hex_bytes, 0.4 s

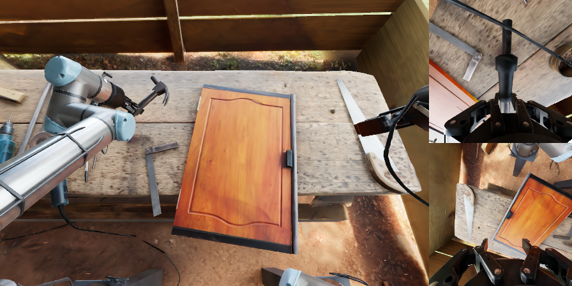R 344 378 233, 3 93 35, -95 14 -29, 80. L -289 677 477, 28 91 29, -73 1 68, 34. Camera 820, 1 90 44, 100 -1 0

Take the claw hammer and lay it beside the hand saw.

4A9B418517DCA463B93EF515365805A3C4C0ABEFF6
